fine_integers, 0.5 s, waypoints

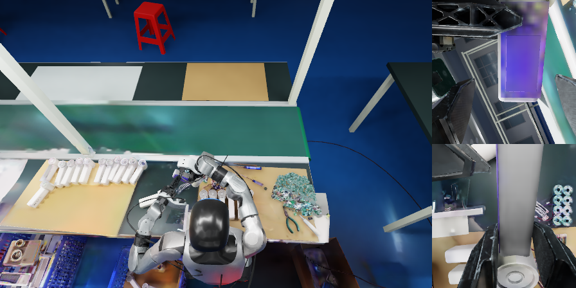R 304 120 158, -4 47 -88, 99 -12 -11, 27. L 280 173 178, 90 -39 -21, -4 40 -92, 68. Camera -150 -32 1132, 55 4 -84, 3 -100 -2
30360,12004,15809,-20589,-17696,-3934,2655,27979,17328,17816,-7578,17822,-11342,6830

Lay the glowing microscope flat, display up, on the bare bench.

30376,11988,15809,-20587,-17692,-3934,0,30113,16556,16704,-7764,18095,-11066,6774
